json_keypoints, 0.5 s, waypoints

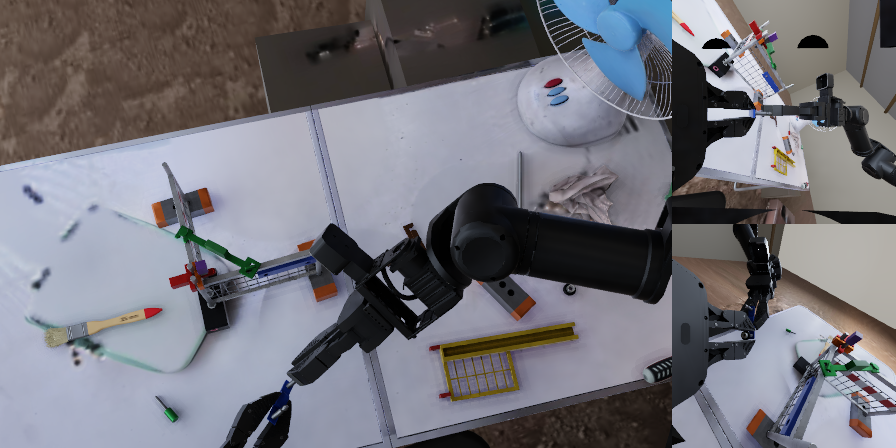R 297 21 112, -16 72 -68, 59 -48 -65, 19. L 264 69 97, 60 -77 -23, -79 -51 -35, 14. Camera 150 21 1112, 32 -11 -94, -33 -94 0
{"right": {"points": [316.3, -65.4, 192.8, 285.4, 30.3, 124.4, 308.3, 11.7, 99.1]}, "left": {"points": [192.3, 161.0, 124.6, 250.5, 60.3, 90.6, 277.4, 77.6, 102.4]}}

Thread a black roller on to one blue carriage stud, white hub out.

{"right": {"points": [314.8, -60.8, 188.7, 289.5, 30.4, 114.4, 301.2, 20.9, 101.3]}, "left": {"points": [192.5, 161.2, 124.3, 256.1, 64.0, 92.4, 271.9, 74.1, 99.3]}}
